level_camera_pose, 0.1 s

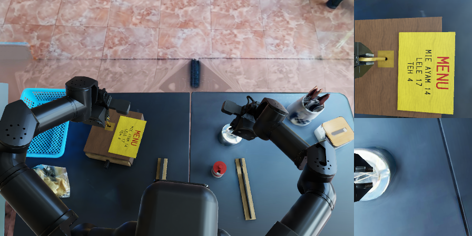R 265 1168 467, -30 95 8, 28 0 96, 14. L -298 1072 470, 0 100 0, -23 0 -97, 4. Camera 1257, 1 92 40, 100 -1 0
R566792367470595508528500596014 L426768367500600500477500403004

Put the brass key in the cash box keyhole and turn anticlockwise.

R566792367470595508528500596015 L425769367500600500477500403000
